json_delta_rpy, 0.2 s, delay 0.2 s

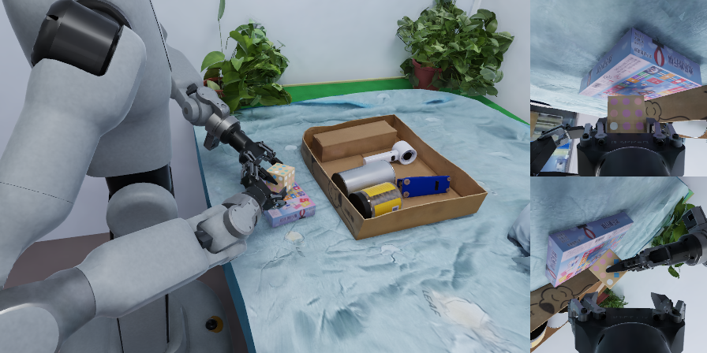R 306 -35 135, 56 81 -20, -53 53 67, 86. L 341 14 83, 57 -71 -42, 75 66 -9, 56. Camera 89 -745 679, 22 77 -60, 97 -26 1

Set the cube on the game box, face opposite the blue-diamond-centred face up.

{"left": {"position": {"x": -1.8, "y": 0.7, "z": 19.1}, "rotation": {"roll": -8.3, "pitch": 1.5, "yaw": 0.7}, "grip": 0.33}}
